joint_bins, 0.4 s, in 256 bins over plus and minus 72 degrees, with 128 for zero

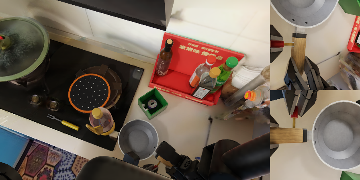R joints 78 -166 -16 -128 -99 -1 -30, 215 -107 67, 8 24 -97, 95 -32 0, 30. L joints 35 23 -41 -119 31 19 19, 174 -43 53, 57 -54 -62, -29 -84 46, 14. Camera 148 22 886, 36 13 -93, 34 -94 0

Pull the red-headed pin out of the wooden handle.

128 128 128 128 128 128 128 0 137 147 131 118 125 124 124 0
